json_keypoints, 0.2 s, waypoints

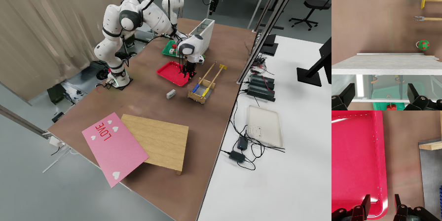R 550 -264 82, -9 -9 -99, 97 -23 -7, 44. L 519 291 403, -1 1 -100, -4 -100 -1, 87. Camera 846 -1158 864, -30 51 -81, 87 48 -2
{"right": {"points": [561.0, -253.1, 200.5, 519.0, -256.6, 83.7, 581.2, -271.3, 79.4]}, "left": {"points": [519.9, 290.6, 522.6, 517.0, 237.7, 402.3, 521.5, 345.0, 403.0]}}

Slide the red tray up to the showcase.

{"right": {"points": [547.7, -252.3, 199.5, 517.4, -224.1, 82.4, 580.0, -236.7, 80.6]}, "left": {"points": [518.9, 289.8, 522.9, 516.6, 237.2, 402.3, 520.7, 344.7, 403.4]}}
